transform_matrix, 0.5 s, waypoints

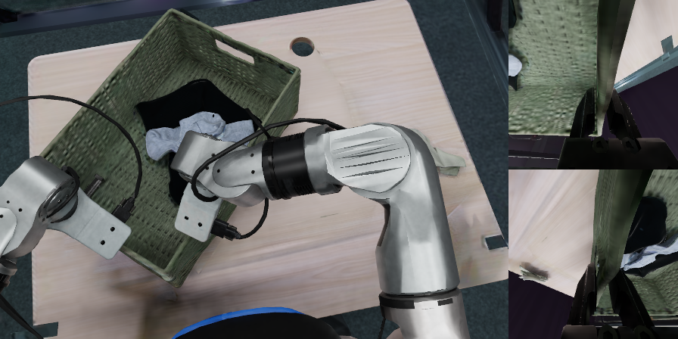R 287 -10 136, 17 -17 -97, 61 79 -3, 12. L 277 221 134, 10 17 -98, -73 68 4, 11. Camera 83 -2 734, 33 -7 -94, -20 -98 0
right matrix: -0.773 0.612 0.169 0.287 0.590 0.790 -0.166 -0.010 -0.235 -0.029 -0.972 0.136; gripper: 0.012
left matrix: -0.673 -0.733 0.099 0.277 -0.715 0.679 0.165 0.221 -0.188 0.040 -0.981 0.134; gripper: 0.011

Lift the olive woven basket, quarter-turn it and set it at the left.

right matrix: -0.903 0.363 0.230 0.312 0.350 0.932 -0.099 0.025 -0.250 -0.009 -0.968 0.138; gripper: 0.000
left matrix: -0.393 -0.917 0.064 0.224 -0.897 0.398 0.190 0.238 -0.200 0.017 -0.980 0.138; gripper: 0.001
